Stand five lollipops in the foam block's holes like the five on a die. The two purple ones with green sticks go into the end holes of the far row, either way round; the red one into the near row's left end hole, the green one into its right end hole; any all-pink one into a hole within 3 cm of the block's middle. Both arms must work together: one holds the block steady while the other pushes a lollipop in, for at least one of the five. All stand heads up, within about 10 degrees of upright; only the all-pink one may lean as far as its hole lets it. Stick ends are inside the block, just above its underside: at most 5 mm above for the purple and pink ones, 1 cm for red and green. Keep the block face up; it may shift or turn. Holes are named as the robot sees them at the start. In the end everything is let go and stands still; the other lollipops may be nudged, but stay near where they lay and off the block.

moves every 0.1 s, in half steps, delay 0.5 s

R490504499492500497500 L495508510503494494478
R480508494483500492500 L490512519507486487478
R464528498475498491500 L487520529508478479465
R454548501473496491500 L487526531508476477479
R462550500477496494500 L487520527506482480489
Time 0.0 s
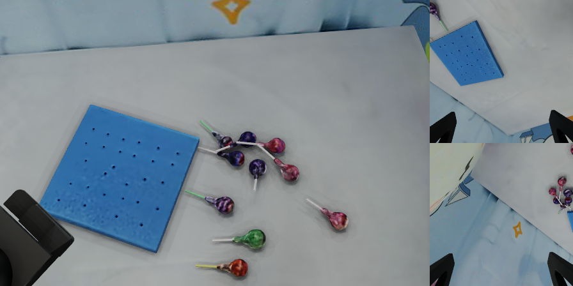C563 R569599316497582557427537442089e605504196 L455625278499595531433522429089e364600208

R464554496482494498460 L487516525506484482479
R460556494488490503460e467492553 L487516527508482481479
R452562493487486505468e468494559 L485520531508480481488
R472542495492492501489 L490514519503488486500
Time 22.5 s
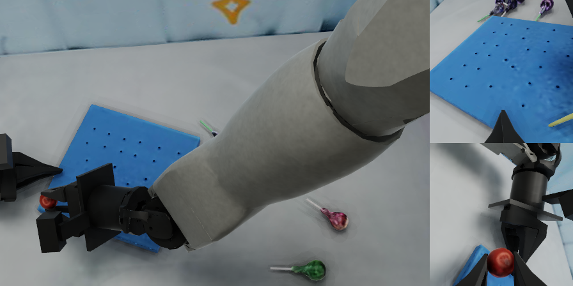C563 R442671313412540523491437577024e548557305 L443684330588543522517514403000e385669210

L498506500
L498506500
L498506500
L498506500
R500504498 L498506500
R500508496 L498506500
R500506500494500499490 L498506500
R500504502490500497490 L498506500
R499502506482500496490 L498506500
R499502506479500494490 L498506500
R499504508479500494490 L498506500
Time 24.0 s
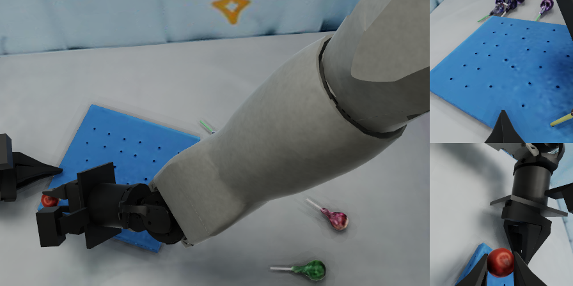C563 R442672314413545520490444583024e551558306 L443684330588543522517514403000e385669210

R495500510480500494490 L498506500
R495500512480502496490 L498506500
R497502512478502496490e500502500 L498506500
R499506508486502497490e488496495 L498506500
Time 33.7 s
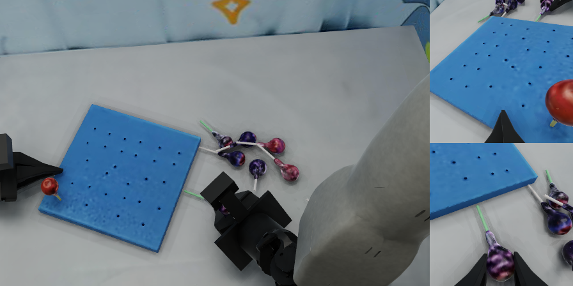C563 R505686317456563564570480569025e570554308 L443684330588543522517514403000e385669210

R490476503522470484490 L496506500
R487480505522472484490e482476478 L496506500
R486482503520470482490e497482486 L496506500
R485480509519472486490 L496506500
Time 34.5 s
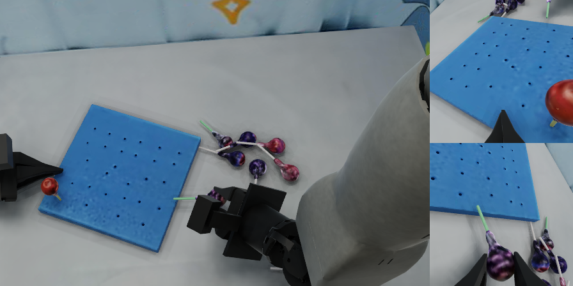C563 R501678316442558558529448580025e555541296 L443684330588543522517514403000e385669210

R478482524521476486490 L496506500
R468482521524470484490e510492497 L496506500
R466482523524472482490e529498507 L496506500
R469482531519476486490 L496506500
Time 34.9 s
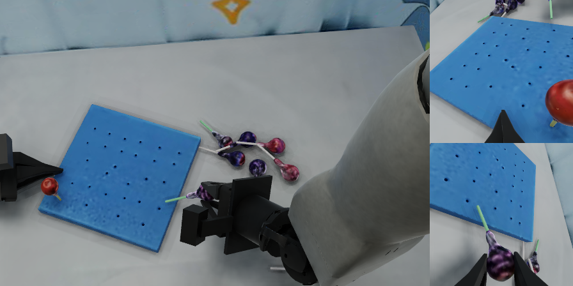C563 R497674318437556554506435575025e554538293 L443684330588543522517514403000e385669210

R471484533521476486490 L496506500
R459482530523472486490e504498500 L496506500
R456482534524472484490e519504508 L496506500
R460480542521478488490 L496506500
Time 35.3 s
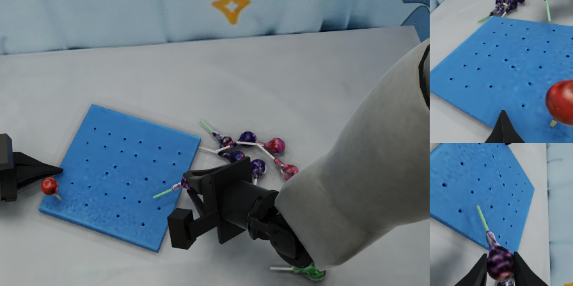C563 R490671322433555549484424563025e554536292 L443684330588543522517514403000e385669210

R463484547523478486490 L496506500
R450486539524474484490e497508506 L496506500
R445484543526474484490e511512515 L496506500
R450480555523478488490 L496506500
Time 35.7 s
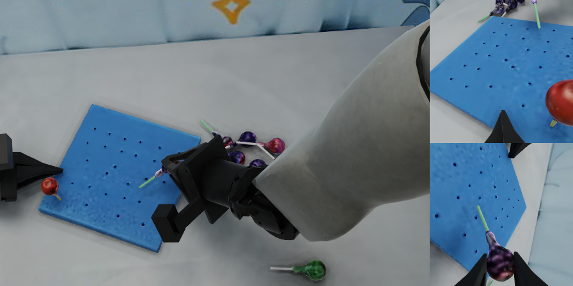C563 R482668327429555544465419546025e554536292 L443684330588543522517514403000e385669210

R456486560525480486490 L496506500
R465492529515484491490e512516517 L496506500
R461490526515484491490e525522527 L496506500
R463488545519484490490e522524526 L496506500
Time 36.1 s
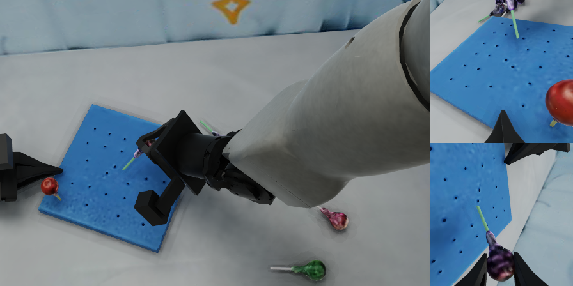C563 R472666335427556540450417524025e553537292 L443684330588543522517514403000e385669210

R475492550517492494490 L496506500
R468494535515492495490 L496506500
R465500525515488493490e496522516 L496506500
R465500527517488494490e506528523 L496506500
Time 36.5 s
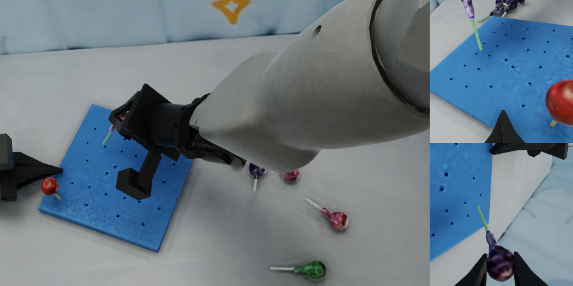C563 R464664341427557537441420506025e551539294 L443684330588543522517514403000e385669210

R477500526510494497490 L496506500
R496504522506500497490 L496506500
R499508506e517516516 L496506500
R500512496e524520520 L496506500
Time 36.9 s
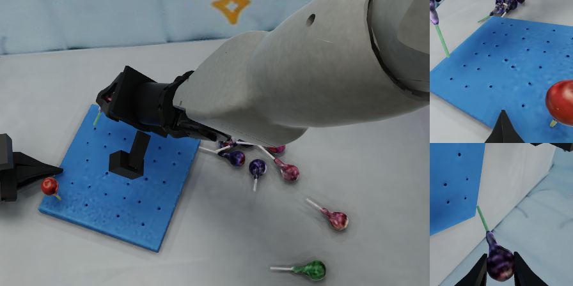C563 R458663350427557539436424491025e553543298 L443684330588543522517514403000e385669210

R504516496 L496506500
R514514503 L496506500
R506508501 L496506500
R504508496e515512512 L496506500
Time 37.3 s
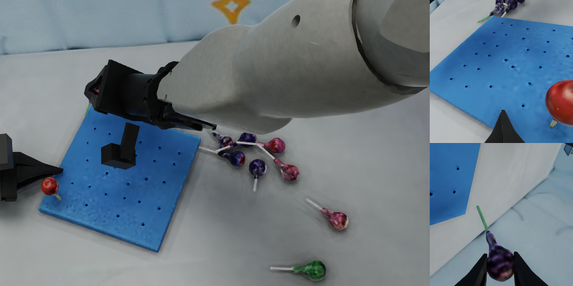C563 R456664354428556540434426485025e553547301 L443684330588543522517514403000e385669210

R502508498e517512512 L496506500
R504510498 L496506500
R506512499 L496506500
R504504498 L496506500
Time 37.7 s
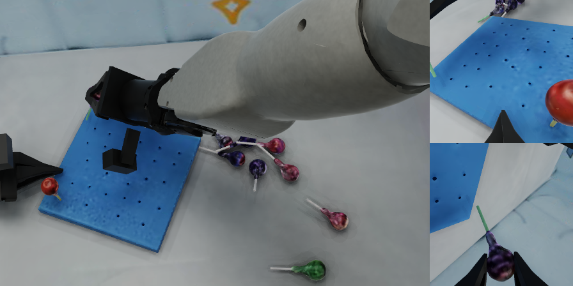C563 R456667353427556540435425486025e556550303 L443684330588543522517514403000e385669210

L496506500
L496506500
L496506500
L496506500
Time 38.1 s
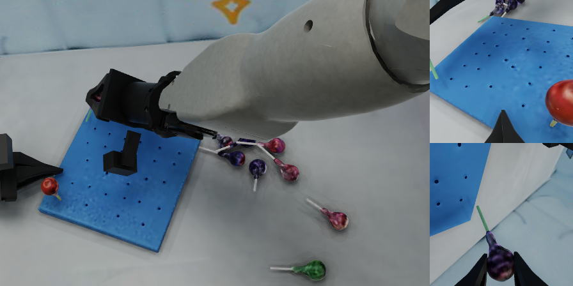C563 R456668353427555540435425486025e557551304 L443684330588543522517514403000e385669210

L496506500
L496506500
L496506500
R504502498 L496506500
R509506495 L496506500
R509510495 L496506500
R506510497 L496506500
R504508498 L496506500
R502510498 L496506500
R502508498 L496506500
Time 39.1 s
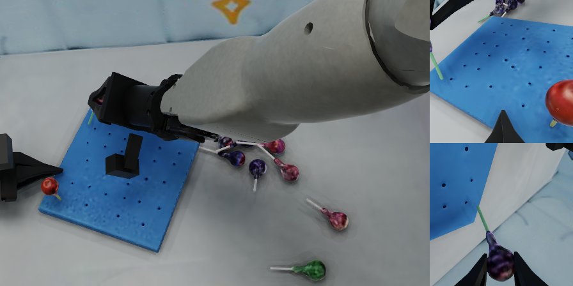C563 R457669352427556540435426486025e557552304 L443684330588543522517514403000e385669210

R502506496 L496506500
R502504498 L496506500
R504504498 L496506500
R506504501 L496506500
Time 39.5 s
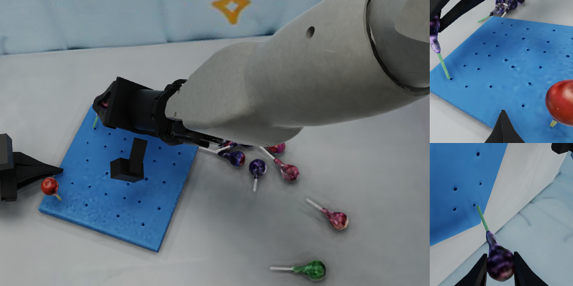C563 R458671351427556540435426486025e557552305 L443684330588543522517514403000e385669210

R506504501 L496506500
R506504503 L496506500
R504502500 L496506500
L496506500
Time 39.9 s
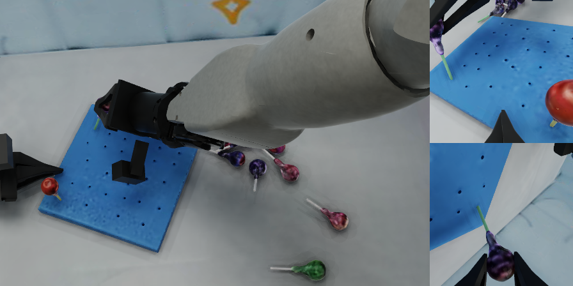C563 R459671351427556540435426485025e557553305 L443684330588543522517514403000e385669210

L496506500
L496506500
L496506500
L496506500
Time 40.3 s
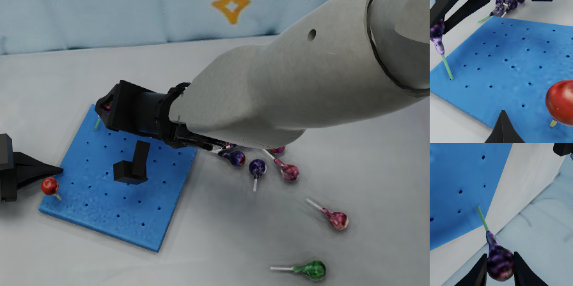C563 R459671351427555540436425485025e557553305 L443684330588543522517514403000e385669210

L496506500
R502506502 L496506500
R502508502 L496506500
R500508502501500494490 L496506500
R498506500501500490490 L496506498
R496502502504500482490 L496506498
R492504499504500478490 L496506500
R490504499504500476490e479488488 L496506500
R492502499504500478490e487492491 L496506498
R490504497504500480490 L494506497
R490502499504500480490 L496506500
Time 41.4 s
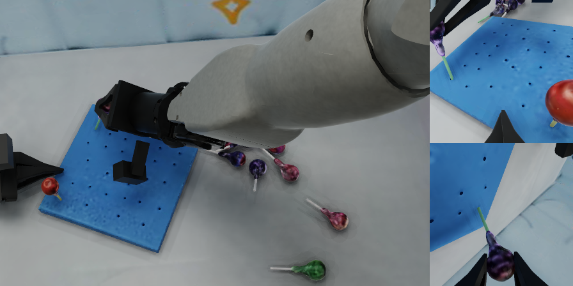C563 R458672351429558540433428484025e556552304 L443684330588543522518514403000e386669210

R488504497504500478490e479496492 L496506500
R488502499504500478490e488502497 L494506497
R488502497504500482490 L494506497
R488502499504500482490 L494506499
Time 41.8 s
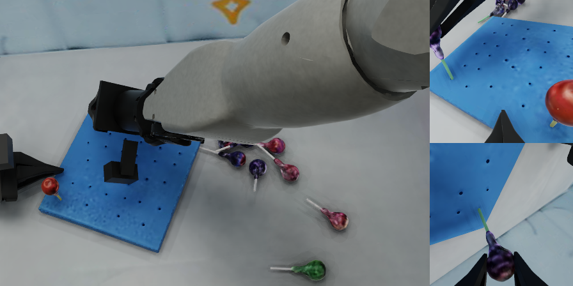C563 R456671351437566541423438482025e551549302 L443684330588543522518514403000e386669210

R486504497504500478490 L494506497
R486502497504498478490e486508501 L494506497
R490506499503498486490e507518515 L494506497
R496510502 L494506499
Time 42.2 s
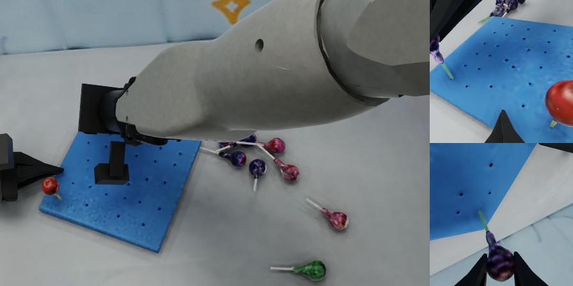C563 R454672350447573543415450481025e547549299 L443684330588543522518514403000e386669210

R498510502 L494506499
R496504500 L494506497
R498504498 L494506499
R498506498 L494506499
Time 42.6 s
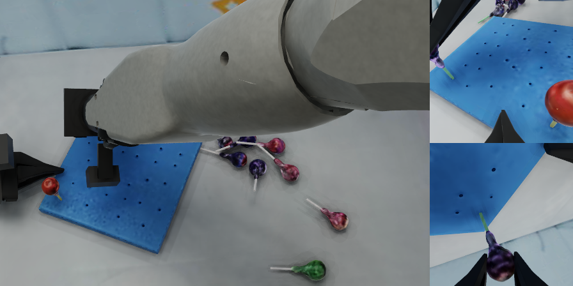C563 R452673350458579545409464478025e543549298 L443684330588543522518514403000e386669210

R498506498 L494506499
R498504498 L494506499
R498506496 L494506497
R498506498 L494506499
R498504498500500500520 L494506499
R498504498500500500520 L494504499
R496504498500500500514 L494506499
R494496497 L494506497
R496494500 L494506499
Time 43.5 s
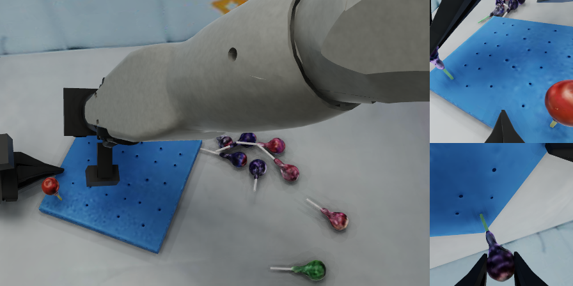C563 R452673350457579545410462479025e544550300 L443684330588543522518514403000e386669210

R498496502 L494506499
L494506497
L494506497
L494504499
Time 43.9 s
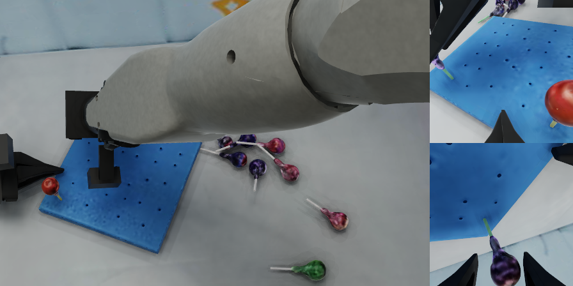C563 R453675350458579545409463480043e544550299 L443684330588543522518514403000e386669210

L494504499
L494506499
L494506499
L494506499
L494504499
L494506499
R509486493499492494500 L494506499
R519470486497484488500 L494506499
R544464484496476481500 L494506499
R566468486496472478500e559464494 L494506499
R551484497497484486500e555488510 L494506499
R552500503495490489500 L494506497
R565516494493484485500 L494506499
R565514488494482483500e538492506 L494506499
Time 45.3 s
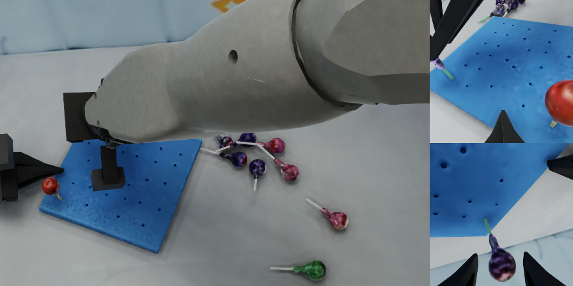C563 R455671346459583538410469470043e547547298 L443684330588543522518514403000e386669210

R568510499493484485500e545496509 L494506499
R572510507493484485500 L494506499
R578518506494484483500 L494506499
R550512501495490489500 L494506499
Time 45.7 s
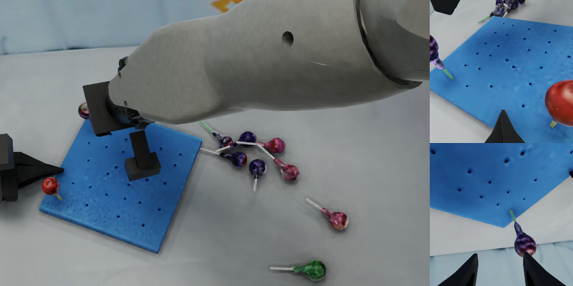C563 R467670345464588531411478459043e555543298 L443684330588543522518514403000e386669210

R546508503495488489478 L494506497
R554510503495484487478e527502507 L494506499
R565514511496486483489e529504507 L494506499
R553512509497492490500 L494506497
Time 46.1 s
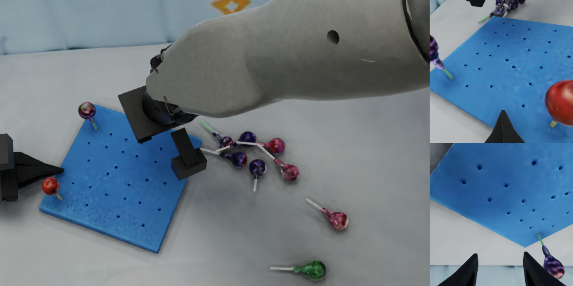C563 R481673346472593523415487449043e561542299 L443684330588543522518514403000e386669210

R540516506497492490500 L496506498
R528516501495490489500 L494506499
R524516500495492489500 L494506499
R522512504499494492500 L494506497
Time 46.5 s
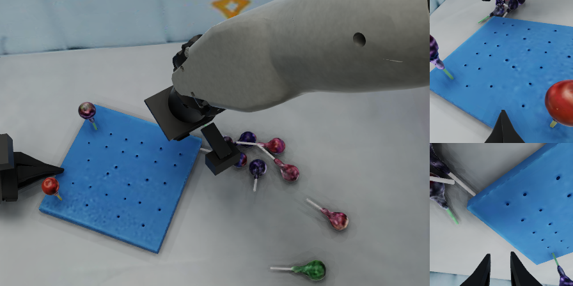C563 R491675346477596518420492441019e564541299 L443684330588543522518514403000e386669210

R520510502499496494500 L494506497
R516510500496496496500 L494506499
R516510502496496496500e509508507 L494506499
R516510504499496494500 L494506499
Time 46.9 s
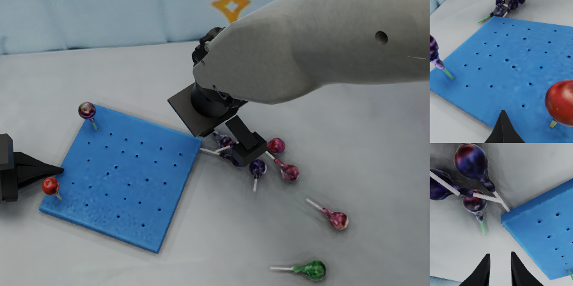C563 R497677347483597515423496437020e567542300 L443684330588543522518514403000e386669210

R516510502499496494500 L494506499
R510504501 L494506497
R508502501 L494506499
R504502500 L494504499
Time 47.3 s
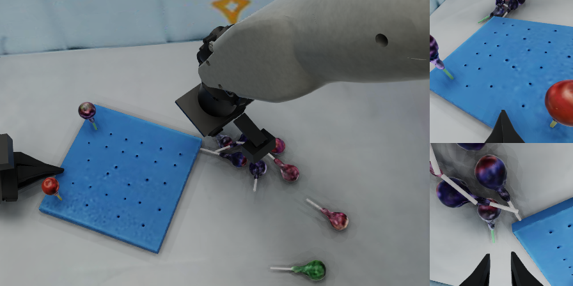C563 R500679348486598513425498434020e566542300 L443684330588542522518514403000e386669210

R504502500 L494506499
R504502498 L494506499
L494506497
L494506497
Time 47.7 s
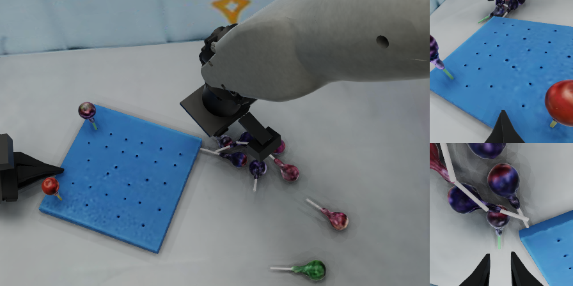C563 R502679348488598513426500433020e567543301 L443684330588542522518514403000e386669210

L494506499
L494506499
R498514502 L494506497
R497526506 L494506499
R498532504 L494506499
R498528502 L494506499
R496520502 L494506499
R498510504 L494506497
R498510502 L494506497
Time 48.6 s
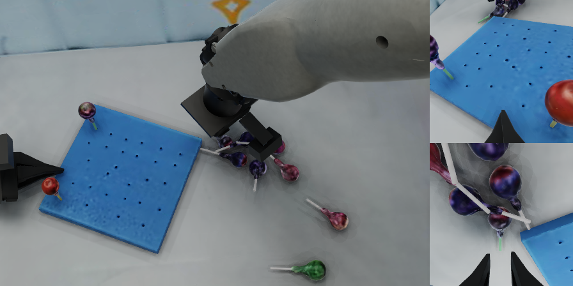C563 R502681349488599512426500433020e566544302 L443684330588542522518514403000e386670210

R498512502 L494506499
R498516502 L494506499
R498516502 L494506497
R498510502 L494506497
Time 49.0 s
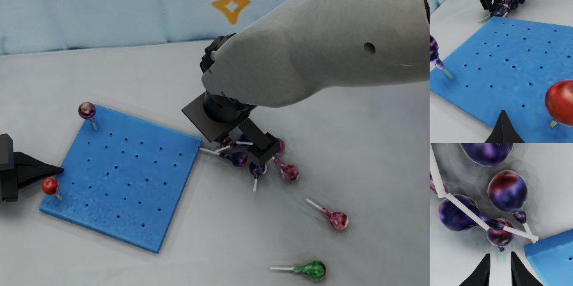C563 R502686349489599512426499433020e565548304 L443684330588542522518514403000e386670210

R498504502500500500480 L494506499
R498500502502500500480 L494506499
R500500502502500500493 L494506499
R500500502500500500495 L494506499
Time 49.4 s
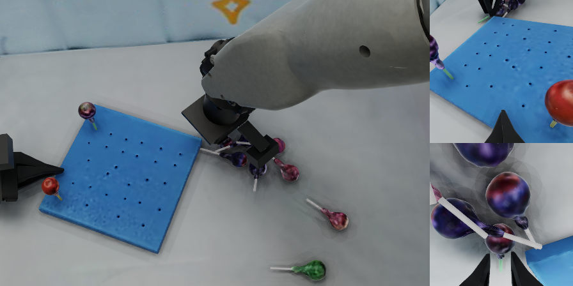C563 R502688349488599512426499433020e565549304 L443684330588542522518514403000e386670210

R500498502500500500495 L494506497
R500500500500500500495 L494506497
L494506499
L494506499
